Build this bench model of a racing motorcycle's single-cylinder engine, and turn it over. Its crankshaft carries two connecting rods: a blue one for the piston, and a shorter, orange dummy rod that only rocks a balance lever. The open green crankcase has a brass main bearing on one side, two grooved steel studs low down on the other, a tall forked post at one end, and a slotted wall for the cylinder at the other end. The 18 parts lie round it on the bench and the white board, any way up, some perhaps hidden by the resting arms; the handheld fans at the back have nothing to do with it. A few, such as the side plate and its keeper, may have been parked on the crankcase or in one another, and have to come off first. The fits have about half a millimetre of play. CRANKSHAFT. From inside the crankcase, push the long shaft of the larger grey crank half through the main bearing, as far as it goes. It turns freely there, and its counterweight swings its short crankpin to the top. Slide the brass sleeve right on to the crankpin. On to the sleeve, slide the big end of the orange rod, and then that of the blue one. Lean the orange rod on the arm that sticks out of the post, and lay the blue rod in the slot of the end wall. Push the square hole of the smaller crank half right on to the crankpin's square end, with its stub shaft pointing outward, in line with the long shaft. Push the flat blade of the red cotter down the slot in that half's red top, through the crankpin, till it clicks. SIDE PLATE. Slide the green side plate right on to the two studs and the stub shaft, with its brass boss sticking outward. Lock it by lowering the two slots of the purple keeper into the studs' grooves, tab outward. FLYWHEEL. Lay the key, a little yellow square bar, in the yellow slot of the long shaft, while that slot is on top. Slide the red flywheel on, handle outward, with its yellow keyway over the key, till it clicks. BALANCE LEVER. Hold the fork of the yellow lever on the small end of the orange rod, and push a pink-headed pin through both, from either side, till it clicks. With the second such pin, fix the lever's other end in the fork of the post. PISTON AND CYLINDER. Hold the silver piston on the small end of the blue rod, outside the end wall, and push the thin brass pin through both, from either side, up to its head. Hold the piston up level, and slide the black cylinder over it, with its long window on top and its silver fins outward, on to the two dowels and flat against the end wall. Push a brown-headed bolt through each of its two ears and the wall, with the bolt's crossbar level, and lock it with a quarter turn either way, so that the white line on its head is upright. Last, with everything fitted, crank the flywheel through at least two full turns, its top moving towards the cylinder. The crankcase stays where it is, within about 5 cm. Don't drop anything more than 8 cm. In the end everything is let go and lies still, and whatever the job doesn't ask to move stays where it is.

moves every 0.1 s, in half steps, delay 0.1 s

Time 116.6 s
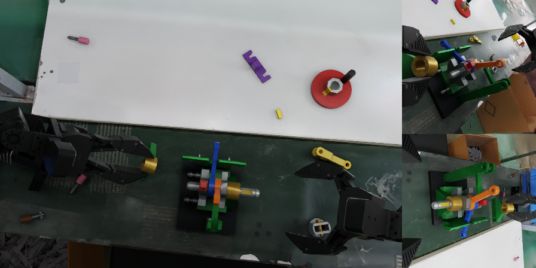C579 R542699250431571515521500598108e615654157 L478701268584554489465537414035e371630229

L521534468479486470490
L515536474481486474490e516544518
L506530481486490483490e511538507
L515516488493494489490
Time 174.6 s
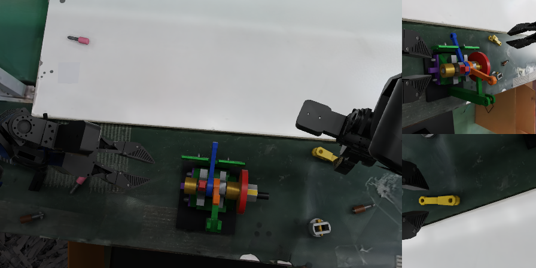C579 R579714274510599495541500591034e619611233 L478694265569570485479500402028e370640220

R504498502
hold
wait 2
R506524497500500498500
R508544497
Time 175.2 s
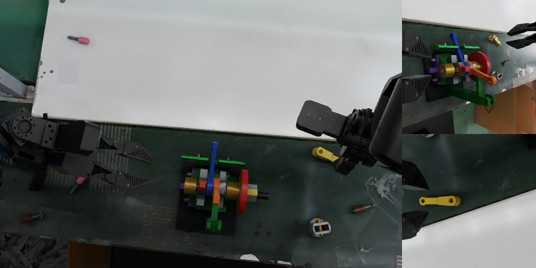C579 R579714274511599496541499591034e619609233 L478694265569570485479500402028e370640220

R509550491
R505530493
R506524495e493498509
R504524498e493496511
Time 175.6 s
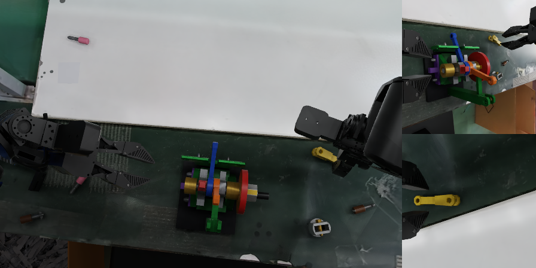C579 R580722274511599495541500591034e619612234 L478694265569570485479500402028e370640220

R506524495
R504518498
R502518496
R502514498
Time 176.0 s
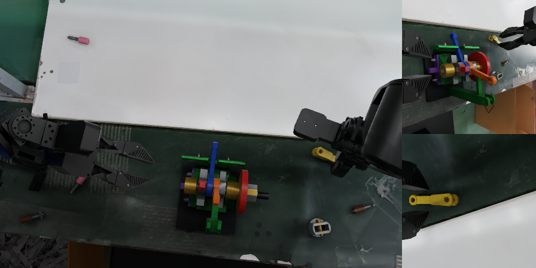C579 R581726274511599496541499591034e618612235 L478694265569570485479500402028e370640220

R502514498
R502514498
R502514496
R502510498498500498466
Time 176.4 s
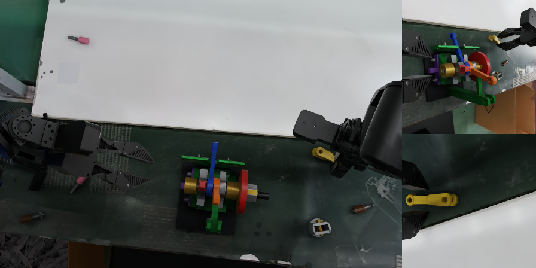C579 R581728273511599495541499591034e618613235 L478694265569570485479500402028e370640220

R502504498498500498466e495494507
R500502498498500500474
R502500498500500500486
R502500500500500500486
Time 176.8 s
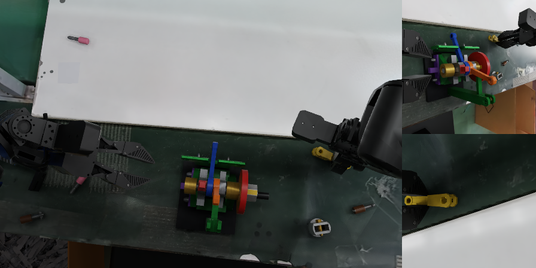C579 R581729273512599495541500591014e617613236 L478694265569570485479500402028e370640220

R500500498500500500486
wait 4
R500480500
R500460500
R486448500495506507490
R473448495487512513490
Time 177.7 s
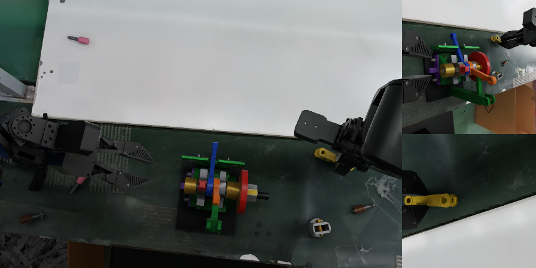C579 R581725272511599492542502591014e618611235 L478694265569570485479500402028e370640220

R465456494484518516490
R461462492482522518490
R457466491480522518490
R459466490480522518490
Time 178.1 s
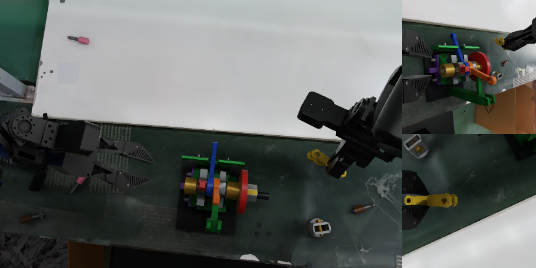C579 R573716268497598478552520583014e617608235 L478694265569570485479500402028e370640220

R457466489478522518490
R459466488478522518490
R459468488478522518490
R458470486478522520490e491490507
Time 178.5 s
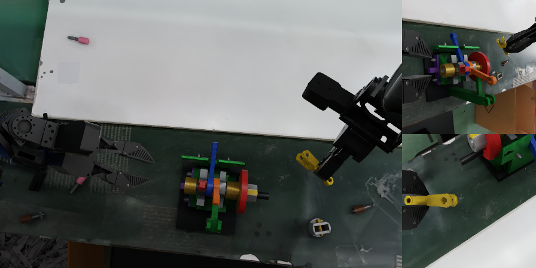C579 R565709264479591464560541569014e616607237 L478694265569570485479500402028e370640220

R456470487478522520490e493490507
R462468486478522517490
R460468484478522517490
R458470482478522518490
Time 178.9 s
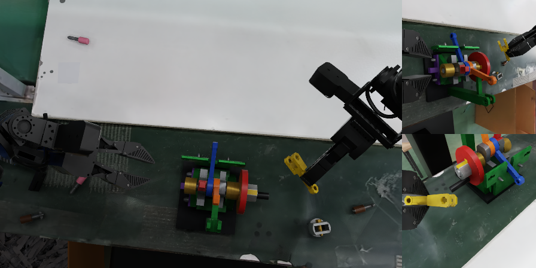C579 R555703261461580455562559551014e615606238 L478694265569570485479500402028e370640220

R458470482476522521490
R460470484476524521490
R460472484476524519490
R462474482476522517490e502502500
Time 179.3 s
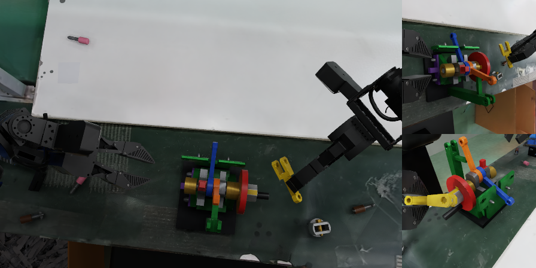C579 R546696257442565450559575529014e615608238 L478694265569570485479500402028e370640220

R462472480476522519490e502500498
R460470482478522518490
R460470484478522518490
R460472482476522519490
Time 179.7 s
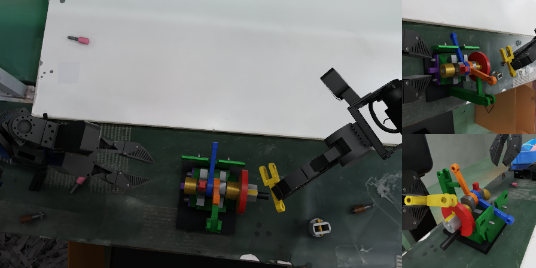C579 R537689253426547451550586507014e616609237 L478694265569570485479500402028e370640220

R462474480476522519490
R462474480476522519490
R460472480476522519490
R459472478476520519490
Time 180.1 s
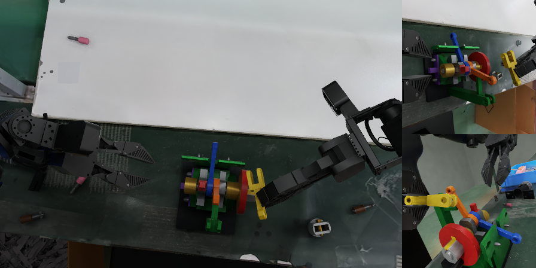C579 R528682250413528458537592485014e619612234 L478694265569570485479500402028e370640220

R459472476476520519490
R459472476476522519490
R461472476474522519490
R461470476474520521490
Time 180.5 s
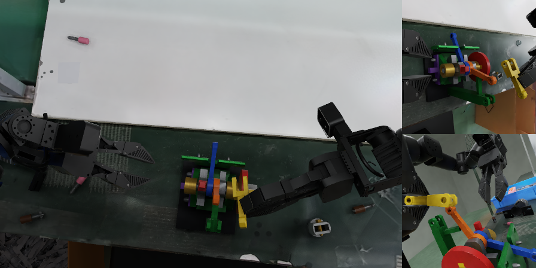C579 R520676246405509469520591465014e622616229 L478694265569570485479500402028e370640220

R459472476476520521490
R457470478476522521490
R470486481481516514490
R484502486489508507490
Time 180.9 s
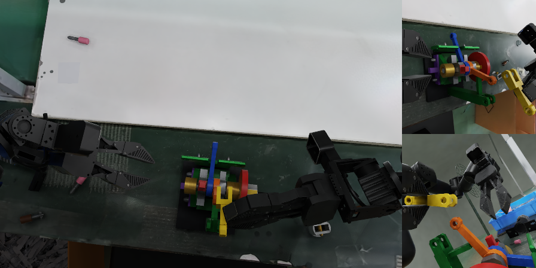C579 R512670243402492484501586449014e625620224 L478694265569570485479500402028e370640220

R489508493492504505490
R489508495494504505490
R489510493494504505490
R491510493494504505490
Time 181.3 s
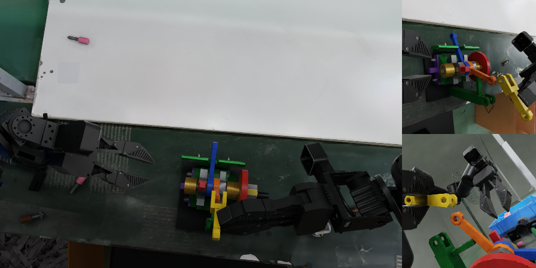C579 R509671242401487489495583445014e625623224 L478694265569570485479500402028e370640220

R493506495
R496502496
hold
hold
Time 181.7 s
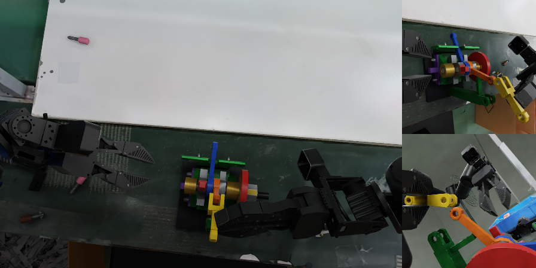C579 R508672241402485490493582443014e624624224 L478694265569570485479500402028e370640220

hold
R500498500
R500500502
R500506502
R500512502
R500510500
R500510502
R500510502
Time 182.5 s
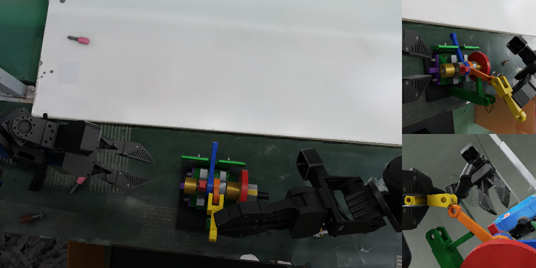C579 R508674241402485490493582443014e624625225 L478694265569570485479500402028e370640220

R500514502
R502514500
R502514500
R500514502
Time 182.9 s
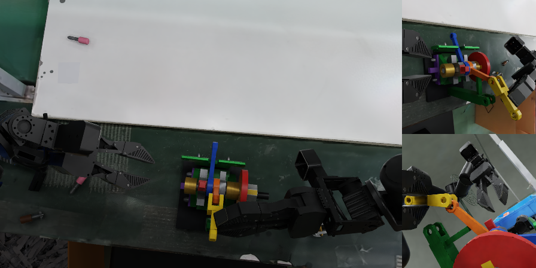C579 R508676241402485490493582443014e623626227 L478694265569570485479500402028e370640220

R500514502
R500512502
R500508500
hold
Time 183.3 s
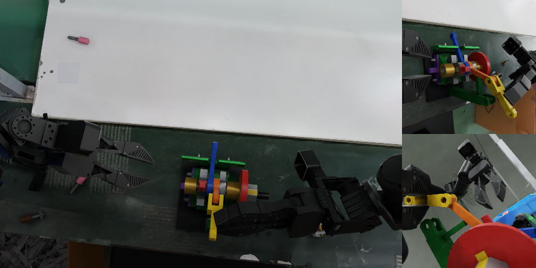C579 R508678241402485490493582443014e622627228 L478694265569570485479500402028e370640220

hold
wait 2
L498488500502506502500
L494476501504514502500
L492460503508520501505
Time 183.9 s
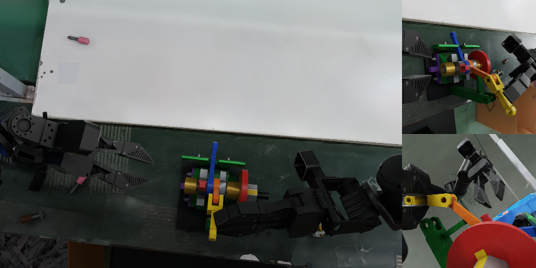C579 R508678241402485490493582443014e622627228 L477693265568571483475500403028e370641220

L490450505510524501505
L489442505514530502500
L487438505514534502500
L485442508514536502500
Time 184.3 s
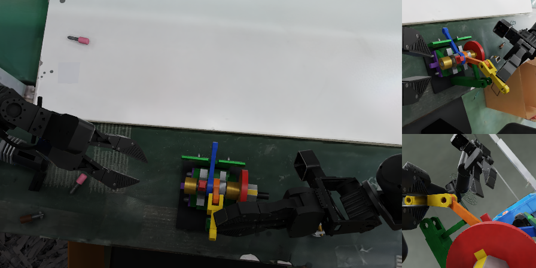C579 R508678241402485490493582443014e622627228 L474683264562574475457506410032e372643224

L483450510514536502500
L479458508514536502500
L477466507514536502500
L473474507514534502500
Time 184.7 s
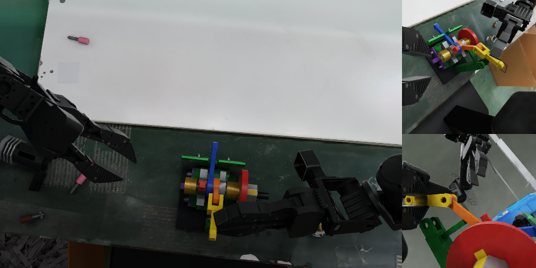C579 R508678241402485490493582443014e622627228 L470674265552578466434512426032e377647232

L471480507514534502500e509484529
L469486507515536504500e507478529
L467490508513536505500
L469492507513536505500
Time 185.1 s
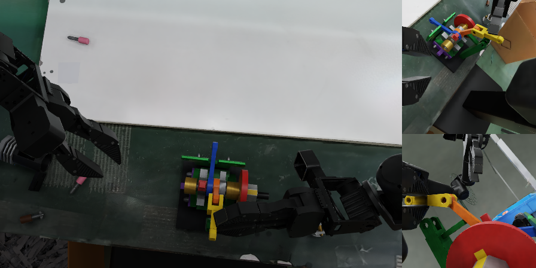C579 R508678241402485490493582443014e622627228 L463671265541583462417516447032e379645237

L466494506513536505500
L460500506515536504500
L463504508515534504500
L463506508513534507500
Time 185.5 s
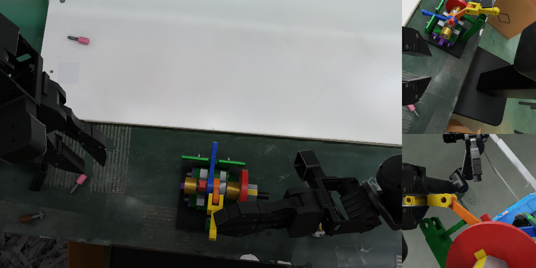C579 R508678241402485490493582443014e622627228 L456670266529588461406519472032e379635242

L462508506513536507500
L462514506513536507500
L464520506513536507500
L468530505513536505500
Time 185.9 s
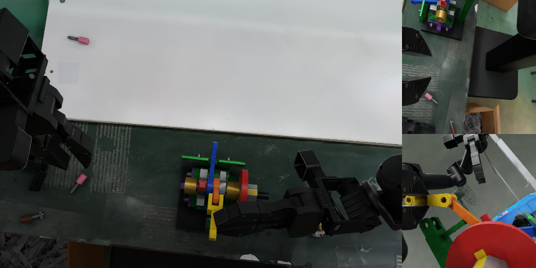C579 R508678241402485490493582443014e622627228 L449673267516592464401517499032e379626245

L468536505513536505500
L470548503513536505500
L474554503513536505500
L480564500511534505500
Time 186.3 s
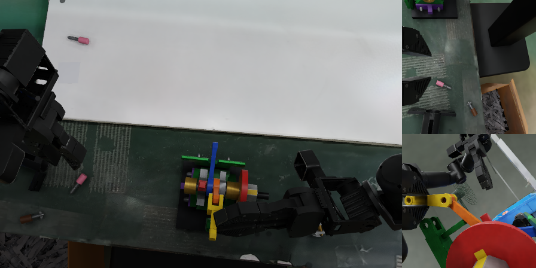C579 R508678241402485490493582443014e622627228 L443681268504596471404512526032e381624248

L484570500509530505500e514502517
L490558497506522501500e511494513
L488554501506522503500
L490564501508524503500
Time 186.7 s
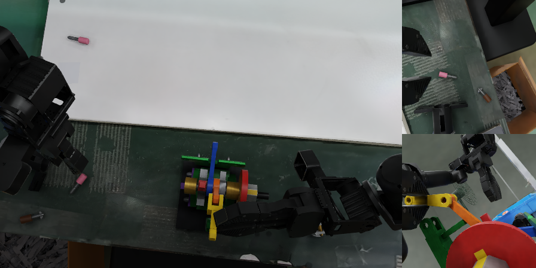C579 R508678241402485490493582443014e622627228 L439694269496597478411507545032e383625250

L494568497506524503500
L498540496502514502500
L500532496500508500500e507498507
L496534500502506500500e505498506
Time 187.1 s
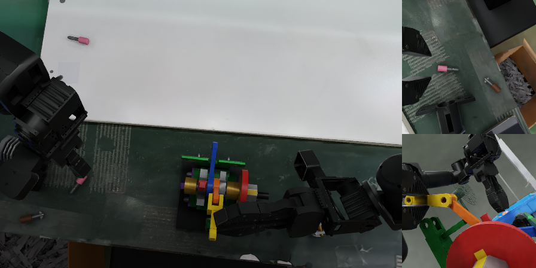C579 R508678241402485490493582443014e622627228 L438704269492598482417503556032e385629252

L494532499502508502500
L498528496502506500500
L500522496500504500500
L500516496500504500500
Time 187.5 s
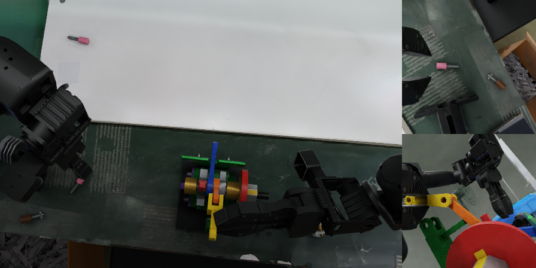C579 R508678241402485490493582443014e622627228 L437710269491598484420502559032e385629252

L500514498
L502512498
L502512498500504500500
L500512500
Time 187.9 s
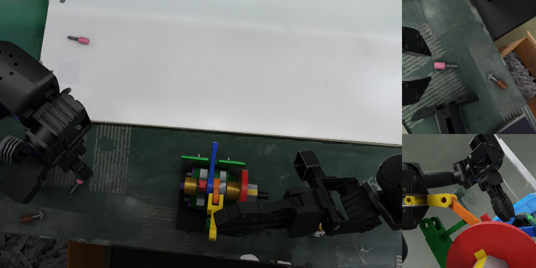C579 R508678241402485490493582443014e622627228 L437713268490598485421502561032e385631252

L500512500
L500508500
hold
hold
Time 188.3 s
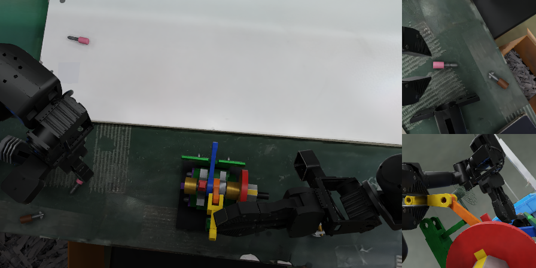C579 R508678241402485490493582443014e622627228 L436715268490598485421502562032e386632253

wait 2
L502524496498502502500
L501542494
L501546488496500502500
L501528494
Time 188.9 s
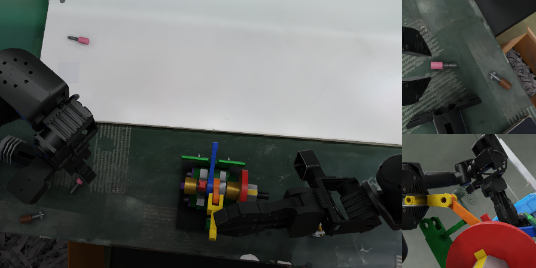C579 R508678241402485490493582443014e622627228 L436720267489598484422501563032e387634253

L499522494
L498522496
L497522494
L500518496
